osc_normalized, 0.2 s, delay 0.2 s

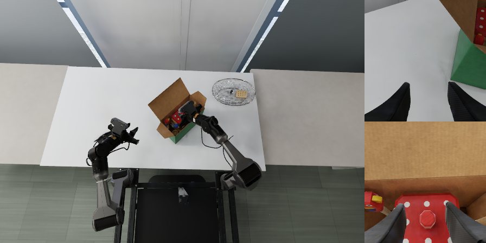R 349 -18 245, 50 53 -68, 73 -68 0, 43. L 238 240 280, 67 -35 -66, -46 -89 1, 42. Camera 0 0 1108, 32 -2 -95, 3 -100 3

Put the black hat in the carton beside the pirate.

[-0.072, -0.054, 0.105, 0.016, -0.021, -0.016, 0.12, -0.028, 0.140, -0.099, 0.030, 0.033, 0.048, 0.15]
